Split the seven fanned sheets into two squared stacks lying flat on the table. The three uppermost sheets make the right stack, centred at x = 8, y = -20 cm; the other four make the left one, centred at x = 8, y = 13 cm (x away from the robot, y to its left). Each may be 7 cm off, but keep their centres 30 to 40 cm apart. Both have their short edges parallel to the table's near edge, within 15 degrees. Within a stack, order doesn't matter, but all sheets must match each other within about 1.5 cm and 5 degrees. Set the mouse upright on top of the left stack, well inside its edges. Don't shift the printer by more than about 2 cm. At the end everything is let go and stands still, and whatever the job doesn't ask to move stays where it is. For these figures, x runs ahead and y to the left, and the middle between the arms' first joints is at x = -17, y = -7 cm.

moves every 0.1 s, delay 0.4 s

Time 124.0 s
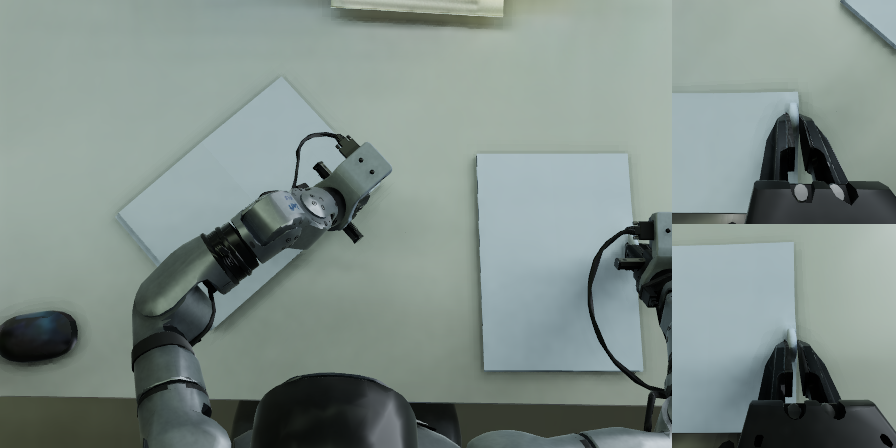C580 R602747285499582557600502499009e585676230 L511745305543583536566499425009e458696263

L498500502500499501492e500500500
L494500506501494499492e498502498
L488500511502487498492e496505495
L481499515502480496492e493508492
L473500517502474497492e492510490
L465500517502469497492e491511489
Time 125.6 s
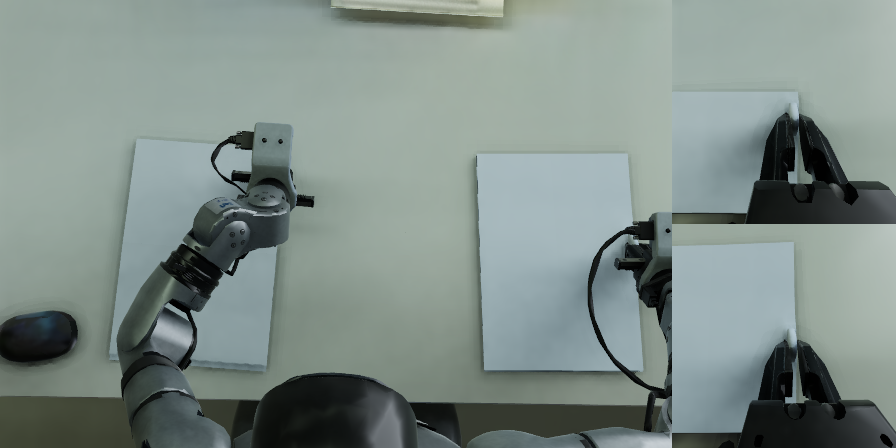C580 R602747285499582557600502499009e585676230 L481747314503582557600500494009e451703255

L500503497
L500503497
L500502498
hold
hold
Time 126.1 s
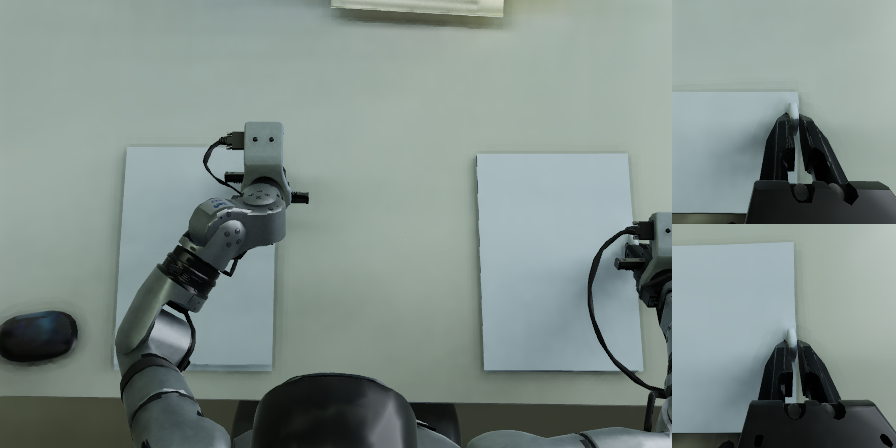C580 R602747285499582557600502499009e585676230 L480747314501582557600500498009e451703254

hold
R497500502e500499501
R489500505501499500492e500499502
R478501510502498500492e500498503
R468500513503498499492e499496504
R460500514503498499492e499495506
R453500509e499494506
R450499504501500501492e499494506
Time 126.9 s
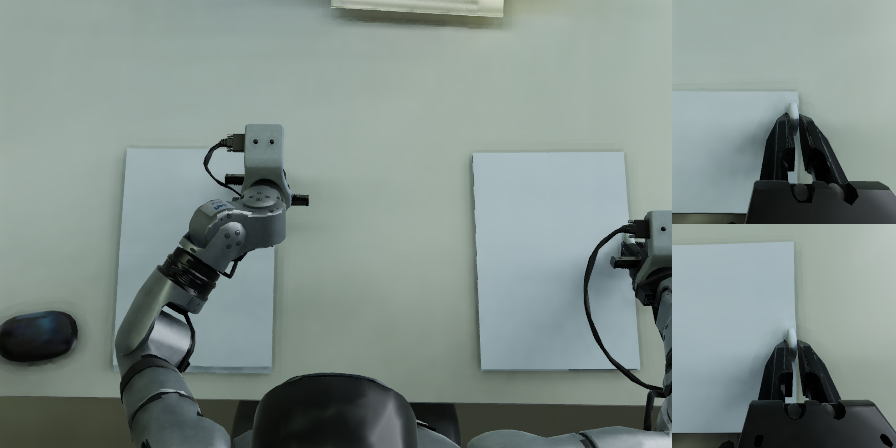C580 R600747286499582557600502500009e585676230 L480747313501583556600500498009e451703254

R449499496e499494505
R452497492499502502492e499494505
R456498486497502502492e499494505
R463497484496502502492e499495504
R471497485496502501492e499496503
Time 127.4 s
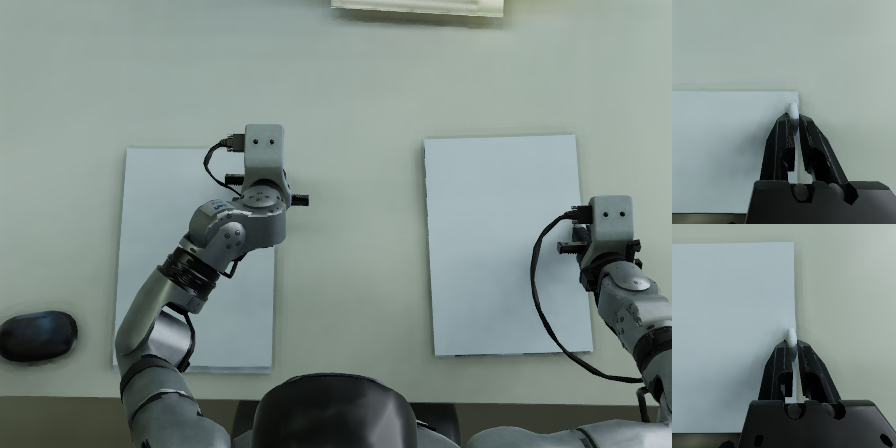C580 R583746292499580560600500502009e584674233 L480747313501583556600500498009e451703254

R481499489497501501492e500498502
R488499494e500499501
R494500497
R495499499
R496499500
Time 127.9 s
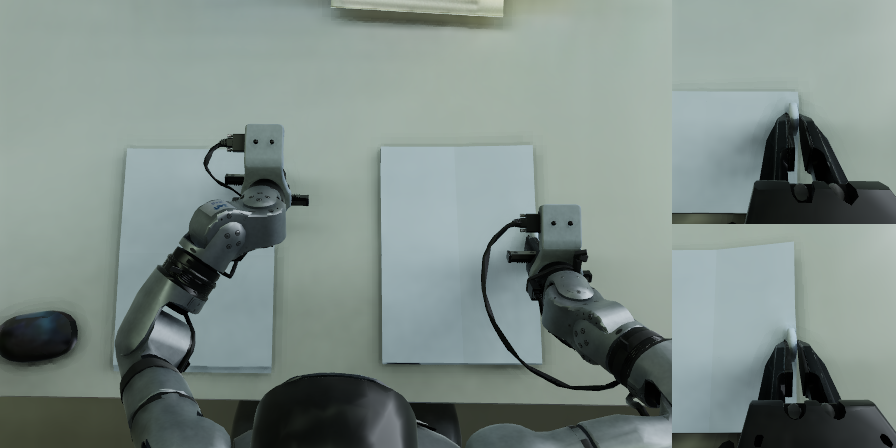C580 R568745287500582557600500499009e584671234 L480747313501583556600500498009e451703254

R496499500
R496500500
R496500500
R497500500
R498500500
hold
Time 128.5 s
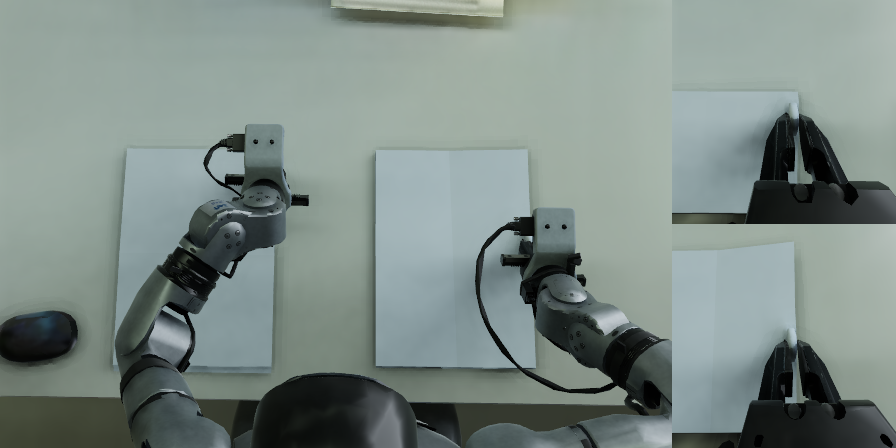C580 R566745286500582557600501499009e584671235 L480747313501583556600500498009e451703254

hold
hold
R499492501502500500540 L500492500501500500540
R499484501503500500540 L500484500502500500540
R499471491505500500540 L500465500505500500540
R500462484508500500540 L501450501508500500540
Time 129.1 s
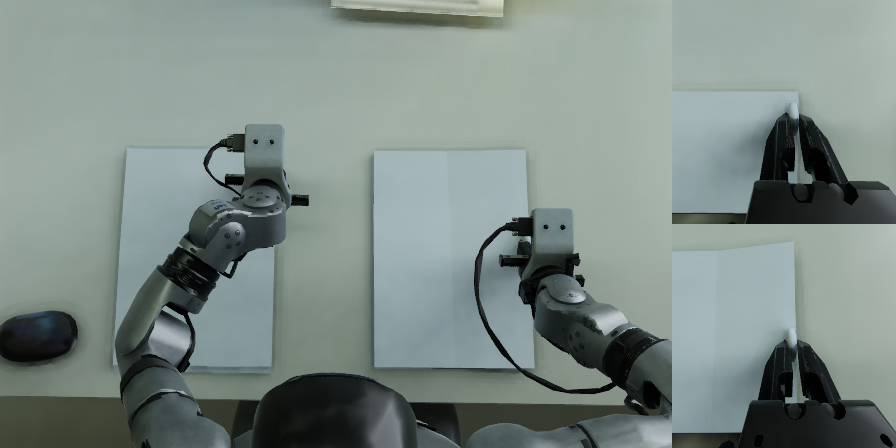C580 R566745286500582557600501499009e584670234 L480747313501583556600500498009e451703254

R496458478510499501529 L502439502510500499529
R492458478510498502514 L504436502511501498515
R494472486507499501500 L502457502507500499500
R495489493503499501500 L501480501503500499500
R495500497 L500495501
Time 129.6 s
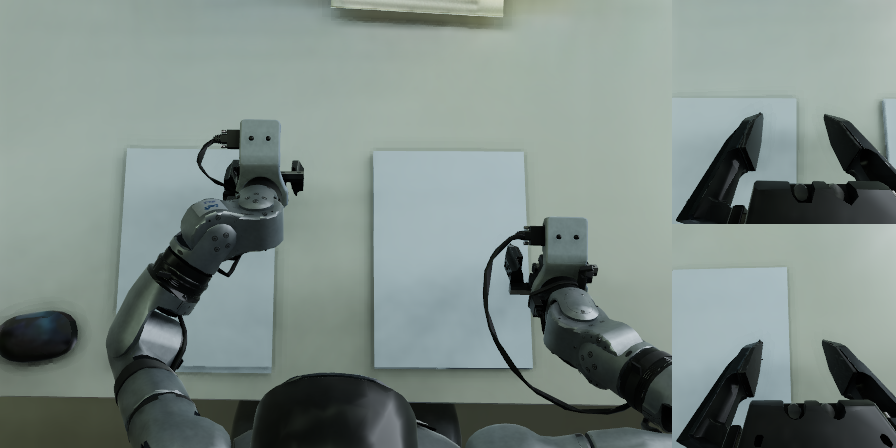C580 R567734282502579562600500497071e585663229 L479736313500579561600502498071e449702254

R499502497 L500497501
R500502497 L500497501
R501502497 L500497502
R500502498 L500498501
L500498501
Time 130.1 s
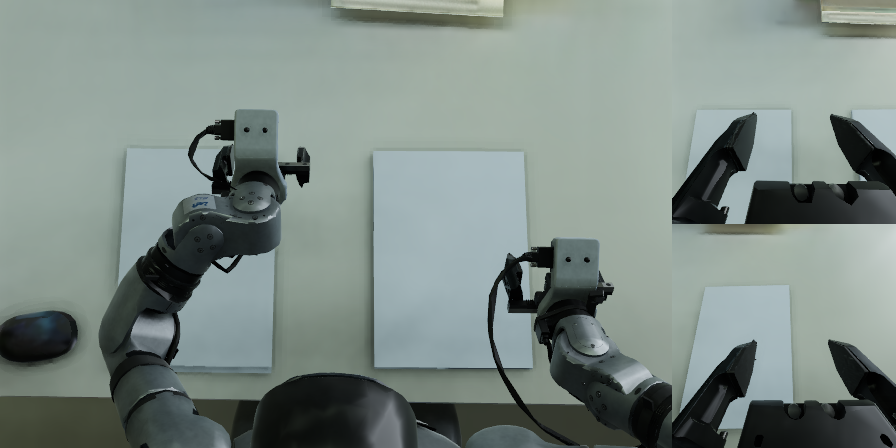C580 R566725279500573568600501498079e584655224 L480723314501574567600501498079e447699256

hold
hold
hold
L499501501e500500500
L496504501500498499500e498500498
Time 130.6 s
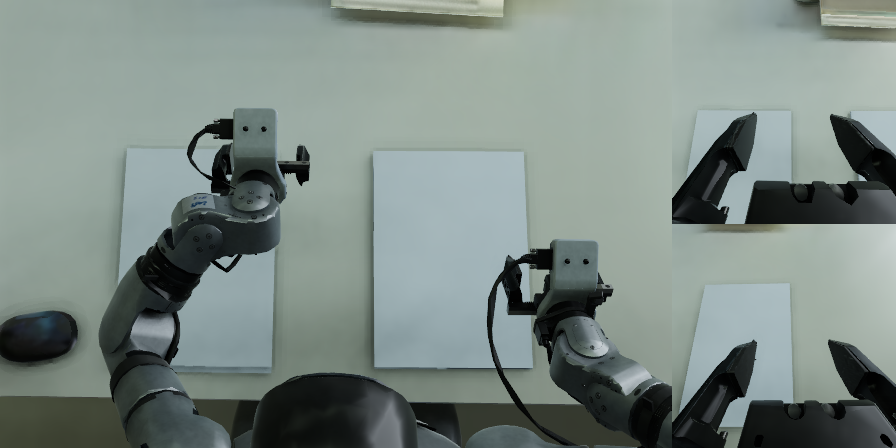C580 R566725278500573568600501498079e584655224 L480722314501574567600500498079e447699256

L492507502500497498500e496500496
L485511503499494498500e493501494
L480515504499493498500e491501492
L475518506500491497500e489500490
L469520507501490497500e486500488
L464520507503490497500e485499486
L458519507504489498500e484499485
L452517508506490500500e484497483
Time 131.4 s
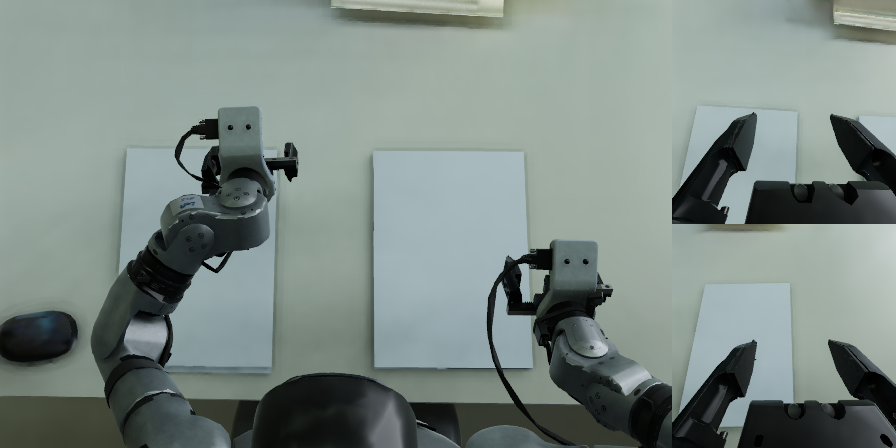C580 R565726278500573568600501498079e584655224 L475726315499575566600497505079e445699254

L448515508508491501500e483496483
L443512506510493504500e482494481
L441507503512495506500e482492480
L439502501513499509500e482490479
L441497499513503511500e484488480
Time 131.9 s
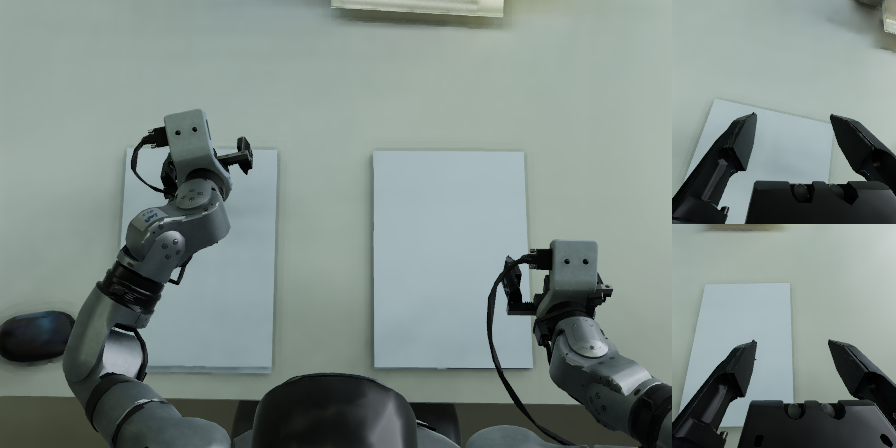C580 R565726278500573568600501498079e584655224 L458734318492572569598492519079e438698248

L444494495512507514500e485487480
L447489492511511517500e485484480
L452485488509515519500e486482481
L460484484506520520500e488480482
L468485480502524521500e489479483
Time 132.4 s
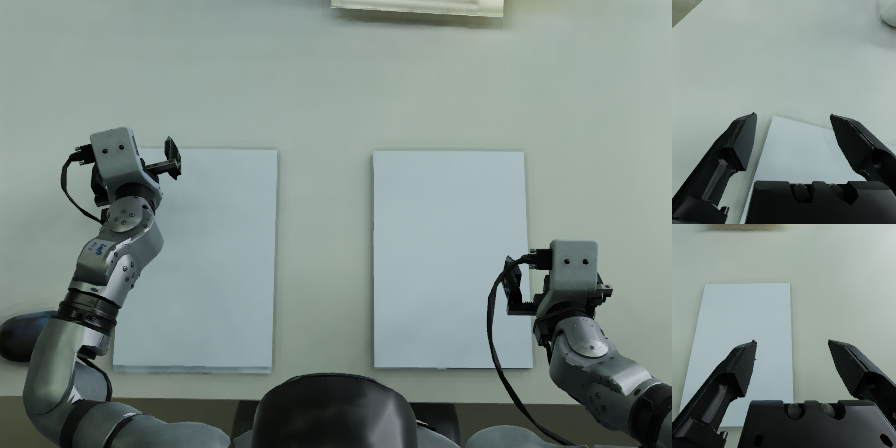C580 R565726278500573568600501498079e584655224 L433737319484559579598498521079e430694240

L476489475497527522500e491478486
L482493470493529522500e492477487
L487497465489531521500e494476489
L491502459484532520500e496477491
L492505454481531519500e497477493
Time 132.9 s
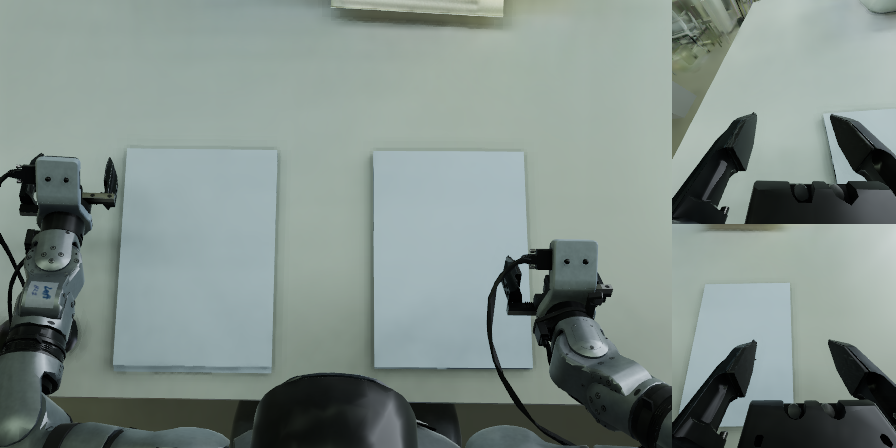C580 R565726278500573568600501498079e584655224 L416732313494548588597522495079e425686232

L492507449477530518500e498477495
L490508445475529516500e499478497
L488508441473527515500e500479498
L485507438472524514500e501481498
L483503438472521514500e502482499
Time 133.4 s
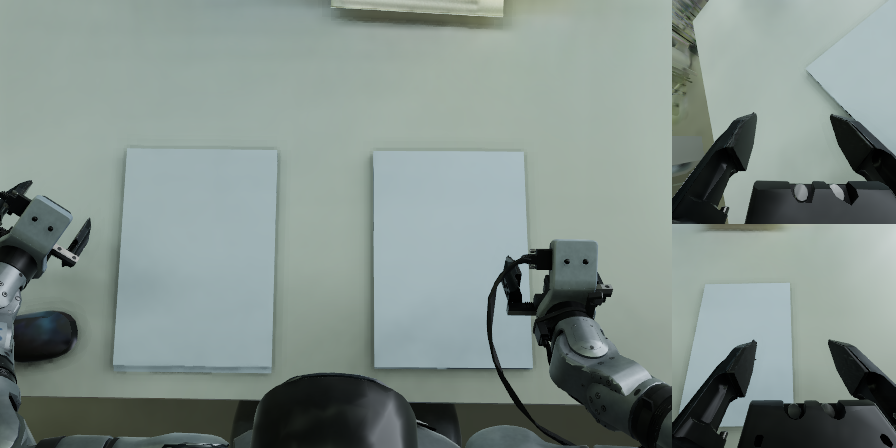C580 R565726278500573568600501498079e584655224 L413732297518565574574540446079e422676228

L482500442473518512500e502484500
L483496450475516511500e502487501
L482494457478513509500e502489502
L482493461481510509500e502490502
L484494467485507507500e502492501
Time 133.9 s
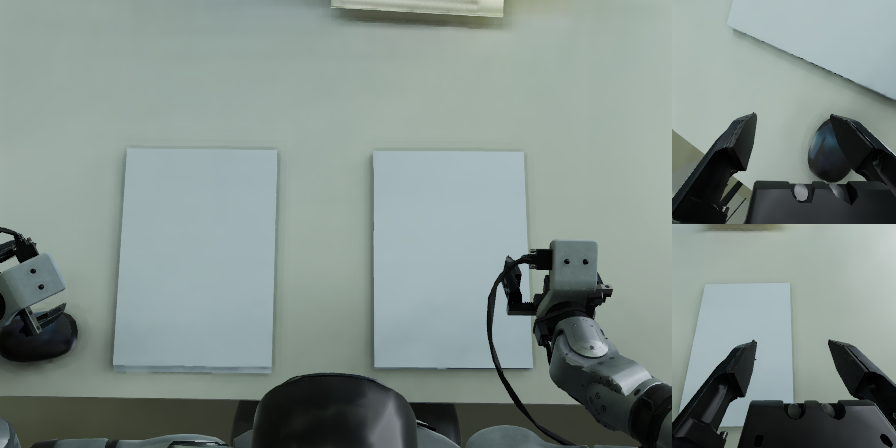C580 R565726278500573568600501498079e584655224 L409734273525590534539523411079e422668227

L486496474488504506500e501493501
L489498483493501504500e501497500
L489498489495499504500
L490498491496499504500
L490498491497498504500
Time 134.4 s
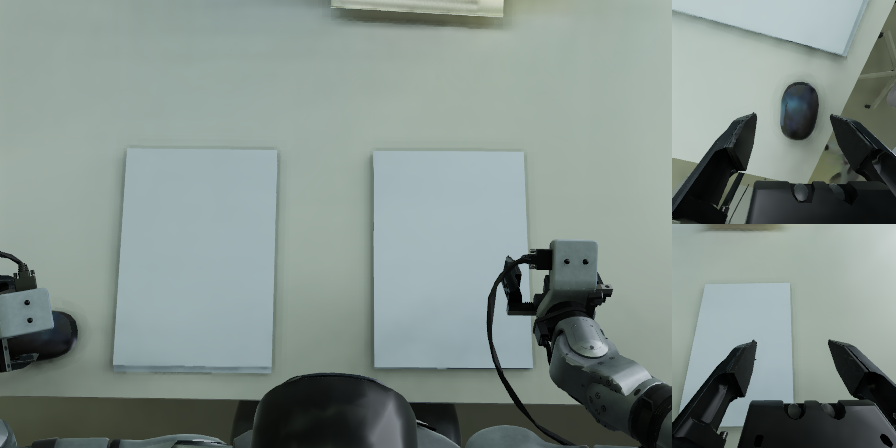C580 R565726278500573568600501498079e584655224 L406732260521597508520503402079e423664228

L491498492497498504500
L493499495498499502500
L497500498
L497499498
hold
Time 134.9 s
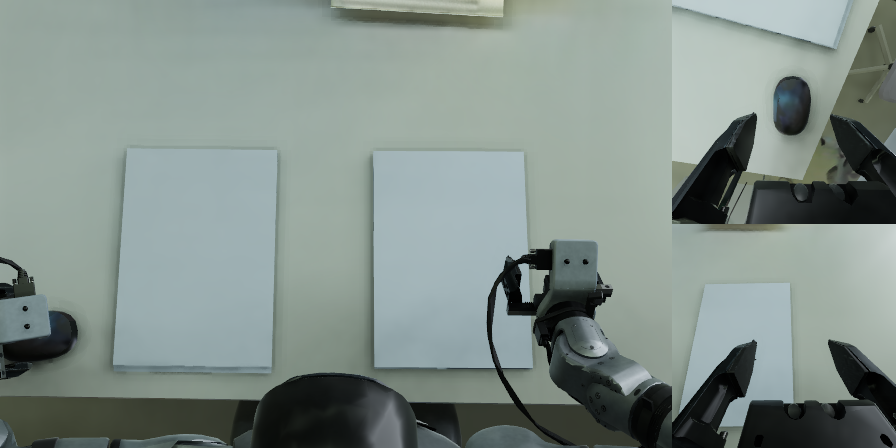C580 R565726278500573568600501498079e584655224 L404732257519598503519499402079e423664228

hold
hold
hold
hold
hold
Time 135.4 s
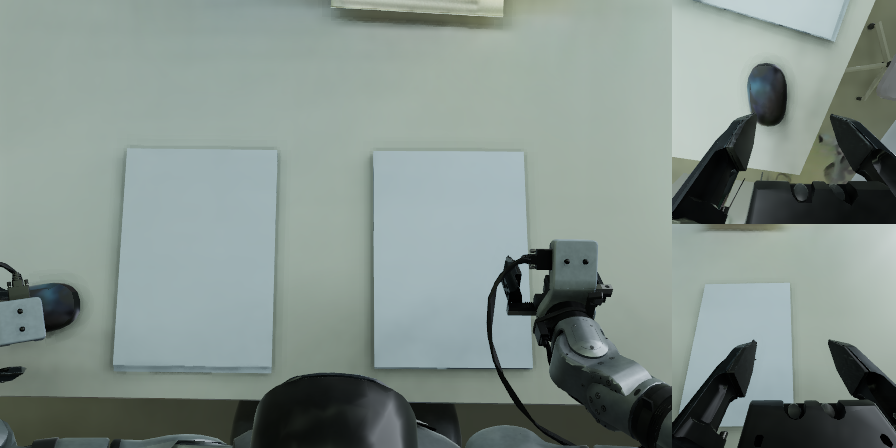C580 R565726278500573568600501498079e584655224 L403732256517598502520499402079e423664228

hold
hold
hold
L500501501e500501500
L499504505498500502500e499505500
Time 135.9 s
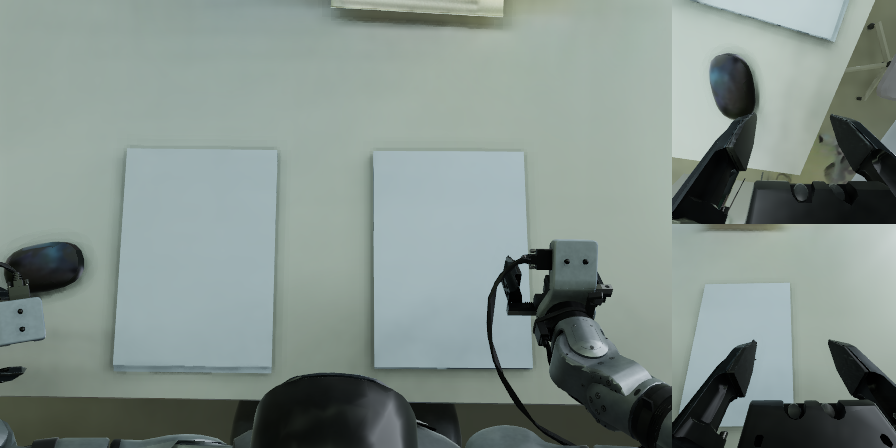C580 R565726278500573568600501498079e584655224 L403732256517598502520499402079e423664228

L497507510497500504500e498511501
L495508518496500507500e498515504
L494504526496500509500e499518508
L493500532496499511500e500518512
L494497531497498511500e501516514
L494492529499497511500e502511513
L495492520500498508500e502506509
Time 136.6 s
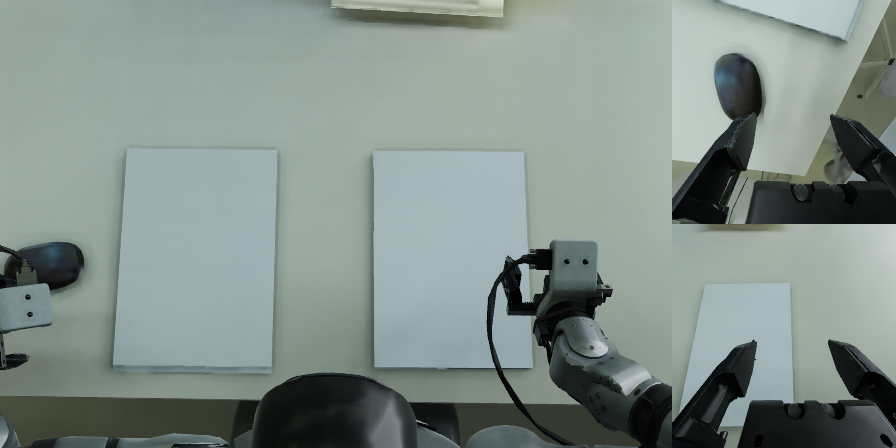C580 R565726278500573568600501498079e584655224 L403734262514599500520498402079e422668229

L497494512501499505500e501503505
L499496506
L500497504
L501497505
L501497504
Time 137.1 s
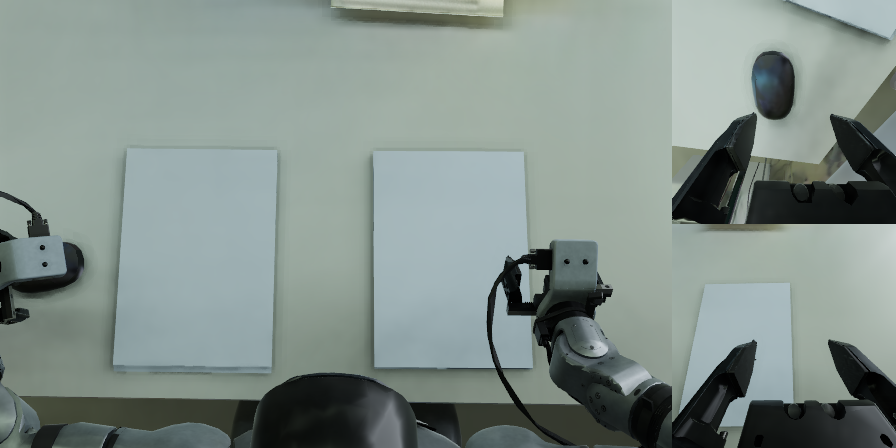C580 R565726278500573568600501498079e584655224 L402733273501600498522498402079e423674234

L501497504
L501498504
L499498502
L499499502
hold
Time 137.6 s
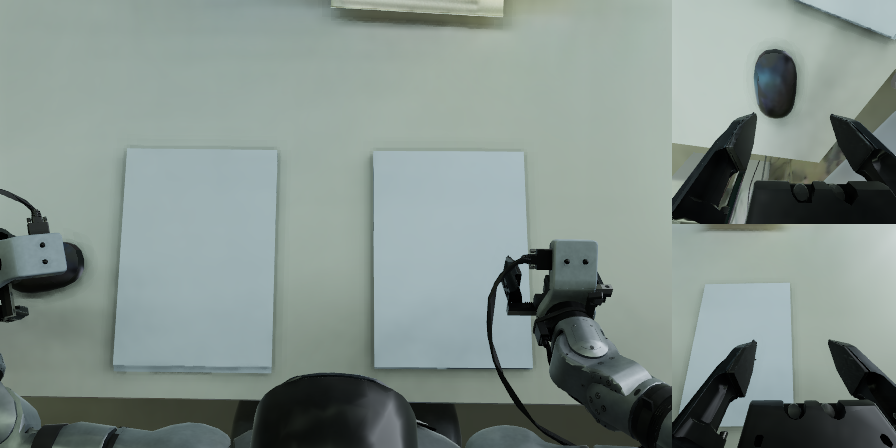C580 R565726278500573568600501498079e584655224 L402733274500600498522498403079e423674234

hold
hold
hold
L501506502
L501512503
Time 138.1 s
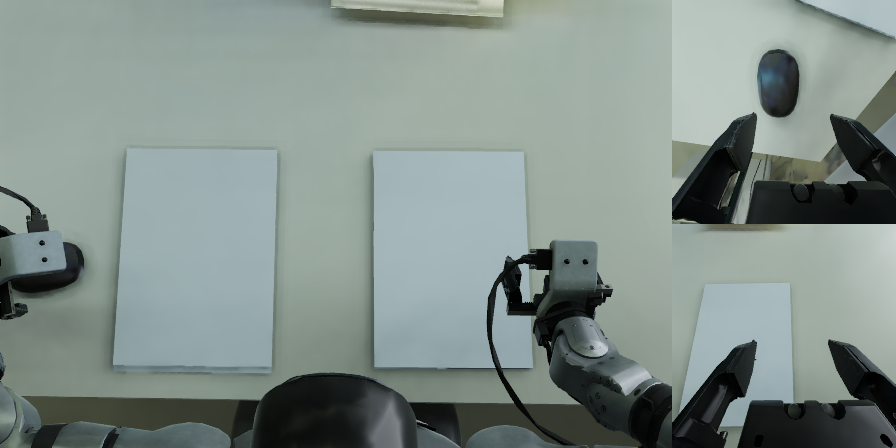C580 R565726278500573568600501498079e584655224 L402732275500600499522499403079e423674234

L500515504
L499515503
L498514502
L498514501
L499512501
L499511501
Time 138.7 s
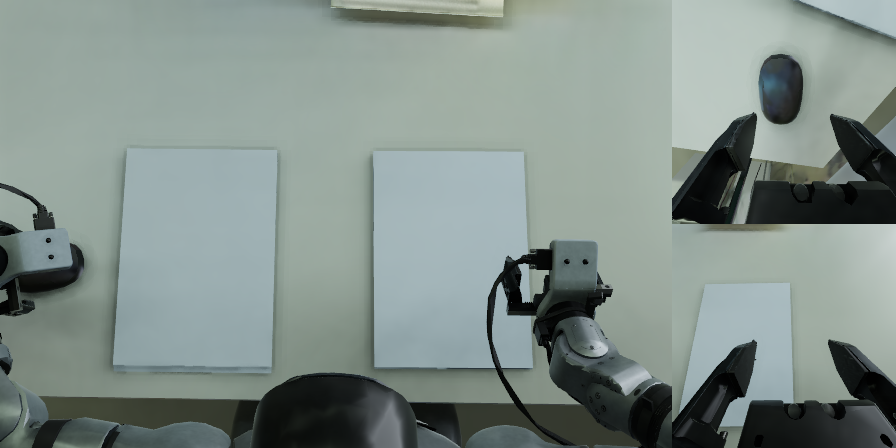C580 R565726278500573568600501498079e584655224 L403736276501600500522500403079e424677235

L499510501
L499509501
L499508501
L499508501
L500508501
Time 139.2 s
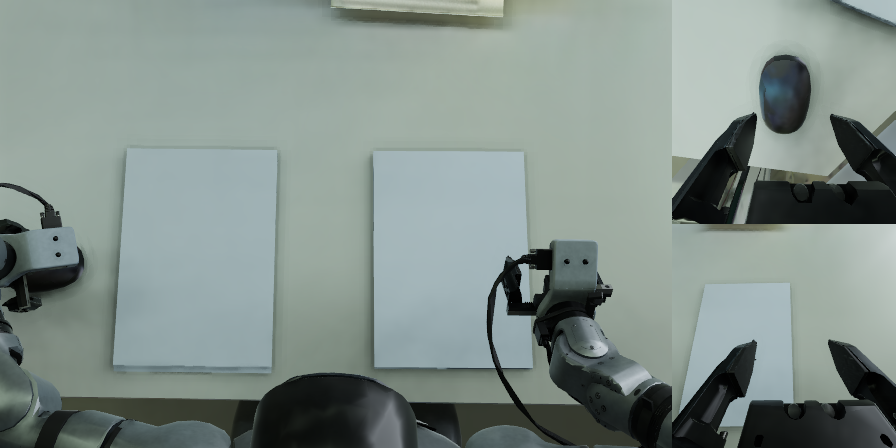C580 R565726278500573568600501498079e584655224 L402741277501600500523500403079e425681238

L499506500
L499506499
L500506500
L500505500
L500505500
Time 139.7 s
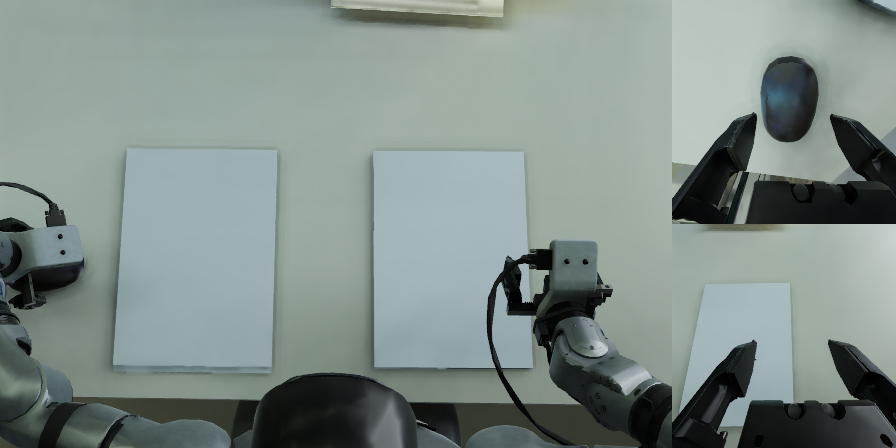C580 R565726278500573568600501498079e584655224 L402744278500600500523500403079e426683240

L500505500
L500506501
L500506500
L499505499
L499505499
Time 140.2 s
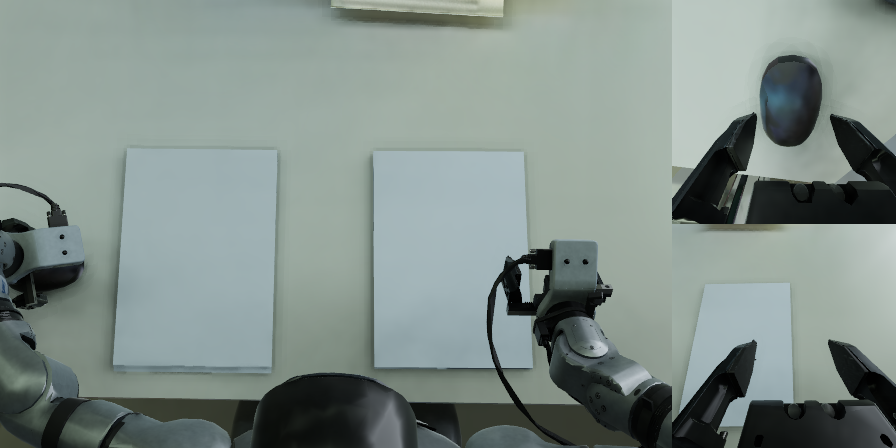C580 R565726278500573568600501498079e584655224 L402746279500600500523500403079e427684242

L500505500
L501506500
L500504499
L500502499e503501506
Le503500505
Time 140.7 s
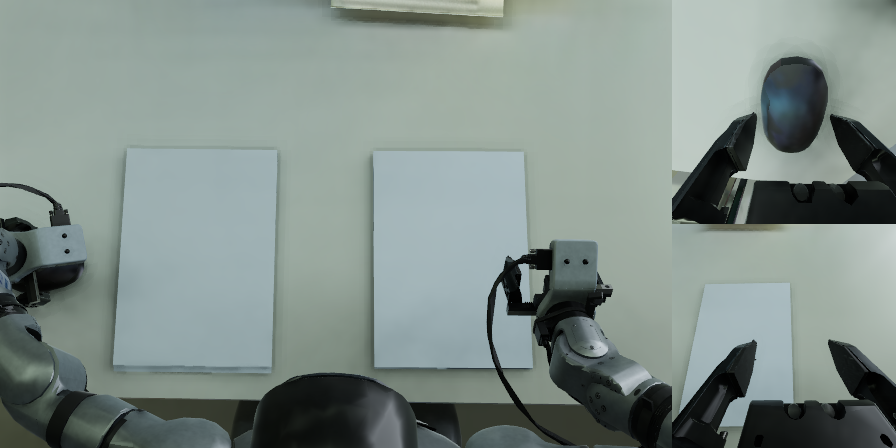C580 R565726278500573568600501498079e584655224 L402748279500600500523500403079e429685244

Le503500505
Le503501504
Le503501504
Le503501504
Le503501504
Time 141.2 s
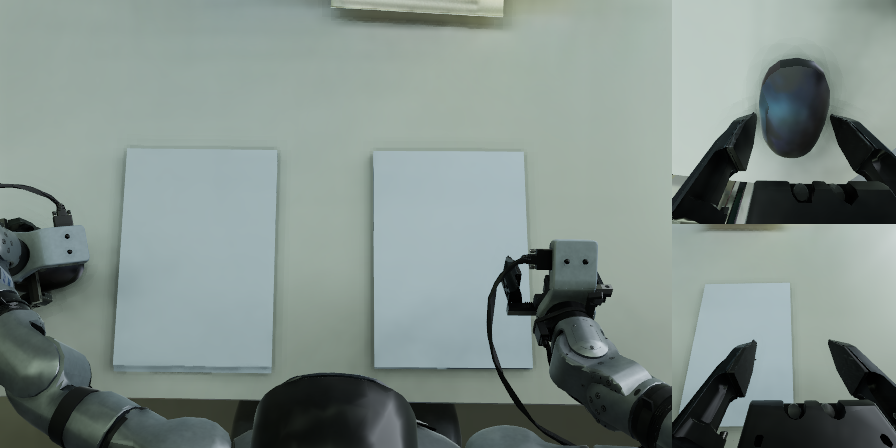C580 R565726278500573568600501498079e584655224 L402749279500600499523499403079e429686245

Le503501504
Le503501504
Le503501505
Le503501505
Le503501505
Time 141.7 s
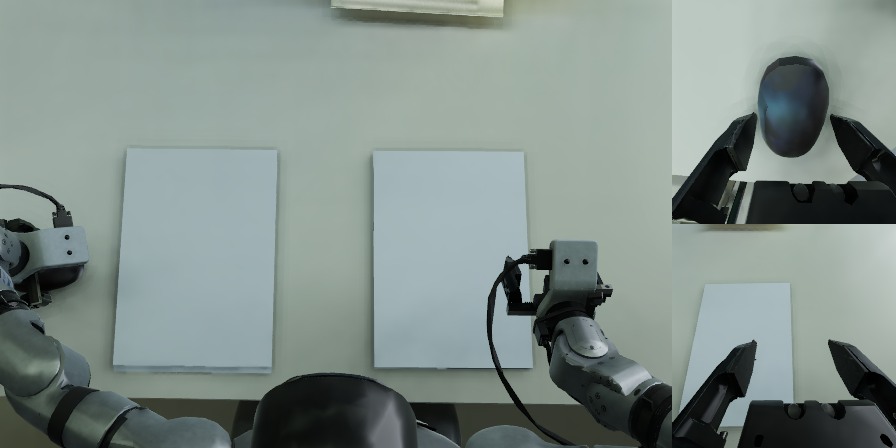C580 R565726278500573568600501498079e584655224 L402749279499600499522499402079e429686245

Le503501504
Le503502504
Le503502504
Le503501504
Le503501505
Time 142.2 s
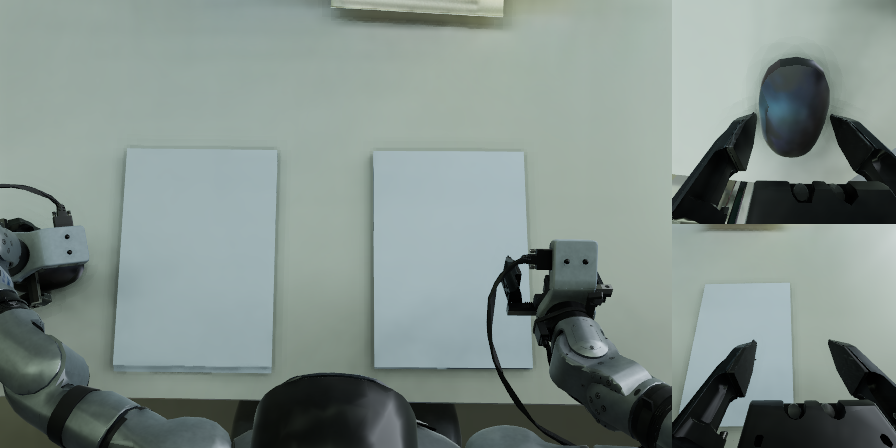C580 R565726278500573568600501498079e584655224 L402749279500600499522499402079e429685245

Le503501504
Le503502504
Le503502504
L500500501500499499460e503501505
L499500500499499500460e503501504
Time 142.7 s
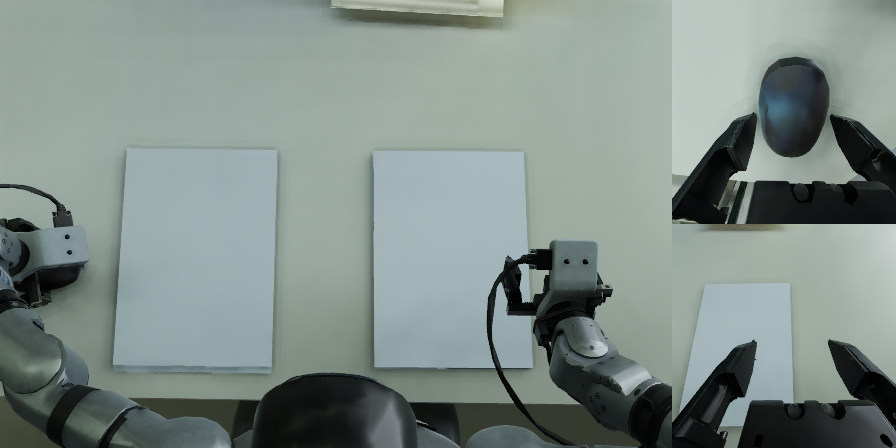C580 R565726278500573568600501498079e584655224 L402749279500600499522499402079e429685246

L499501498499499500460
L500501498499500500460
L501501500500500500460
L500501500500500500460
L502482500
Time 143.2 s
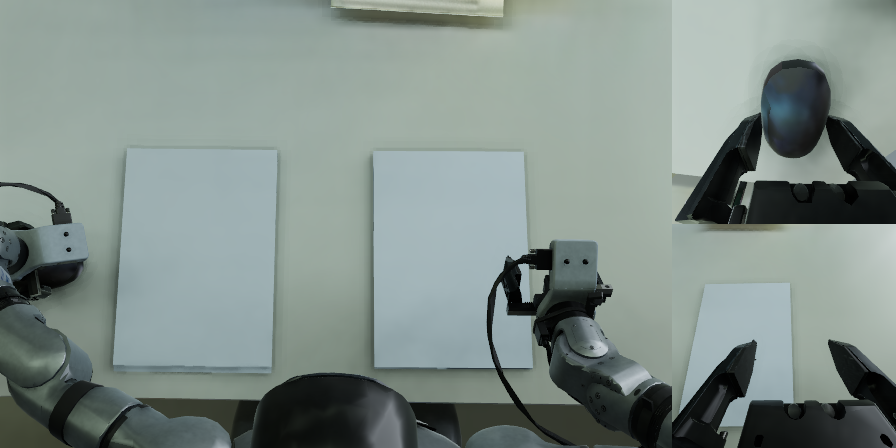C580 R565726278500573568600501498079e584655224 L402749280500600499523499403066e430685247

L501463500
L502467501
L508485508502500497490
L504497504
L500497503
